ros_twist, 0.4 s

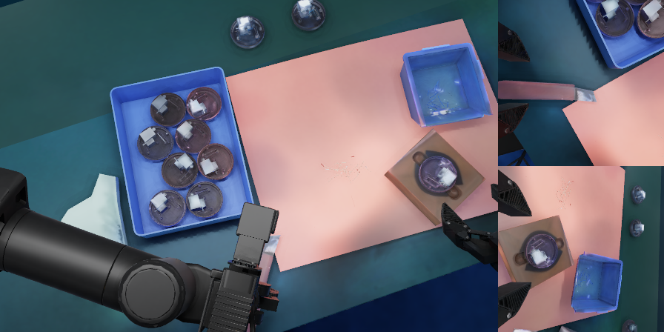R 350 -328 120, 67 26 -69, 37 -93 1, 80. L 207 24 86, 14 -6 -99, -24 -97 2, 53. Camera 148 18 1046, 26 0 -97, 1 -100 0

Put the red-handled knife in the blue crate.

right_twist: {linear: {x: -0.006, y: 0.001, z: 0.007}, angular: {x: 0.02, y: -0.07, z: -0.01}}
right_gripper: {position: 0.080}
left_twist: {linear: {x: -0.001, y: -0.022, z: -0.010}, angular: {x: 0.01, y: 0.03, z: 0.00}}
left_gripper: {position: 0.054}
